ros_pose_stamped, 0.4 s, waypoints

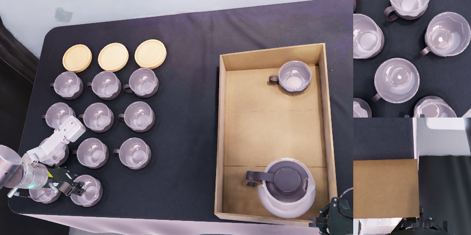R 247 -72 83, -1 71 -71, -100 -1 0, 3. L 291 496 43, 13 -11 -99, -61 -79 0, 20. Camera 160 -1 875, 34 28 -90, 13 -96 -25
right_pose: {position: {x: 0.2471, y: -0.0724, z: 0.0829}, orientation: {x: -0.658, y: 0.649, z: 0.273, w: 0.268}}
right_gripper: {position: 0.0028}
left_pose: {position: {x: 0.2908, y: 0.4962, z: 0.0426}, orientation: {x: 0.943, y: -0.323, z: 0.081, w: 0.029}}
left_gripper: {position: 0.0197}

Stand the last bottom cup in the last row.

right_pose: {position: {x: 0.2469, y: -0.0724, z: 0.0828}, orientation: {x: -0.657, y: 0.649, z: 0.274, w: 0.268}}
right_gripper: {position: 0.0000}
left_pose: {position: {x: 0.3025, y: 0.4679, z: 0.0913}, orientation: {x: 0.937, y: -0.335, z: 0.087, w: 0.038}}
left_gripper: {position: 0.0201}
